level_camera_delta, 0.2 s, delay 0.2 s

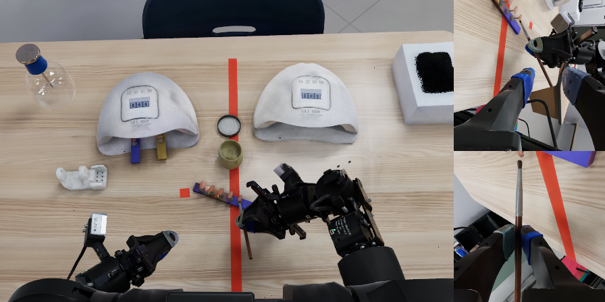R 5 805 217, -79 61 -8, 59 72 -37, 4. L -109 722 167, 70 40 59, 41 -90 13, 27. Camera 867, -2 91 41, 100 3 0

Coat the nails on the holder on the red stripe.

R491491501499500500496 L500500500500500500501
